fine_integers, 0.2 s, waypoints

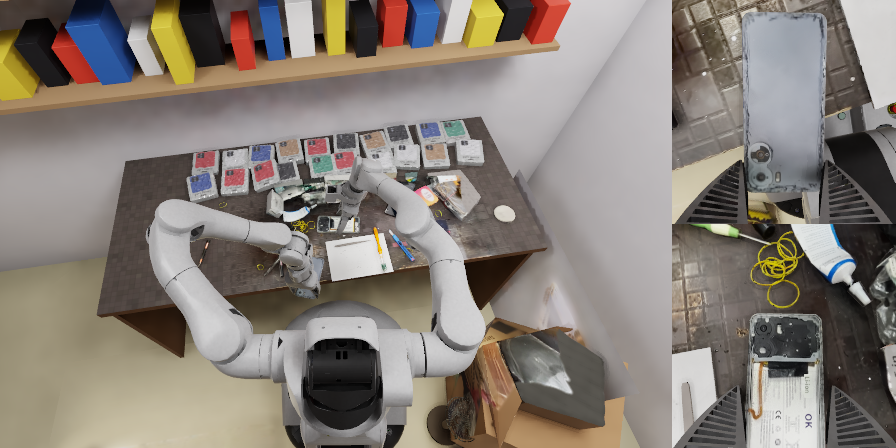R 616 7 21, 1 26 -97, 100 -4 0, 80. L 332 128 7, 0 -1 -100, -19 -98 1, 73. Camera -174 -2 1274, 53 1 -85, -1 -100 -2
61562,703,2138,-21215,-20437,-2826,7974,33158,12801,658,31179,-3023,-4,7292

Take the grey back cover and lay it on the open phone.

61560,696,2138,-21098,-20534,-2739,7994,33158,12801,2158,31266,-3005,42,6961
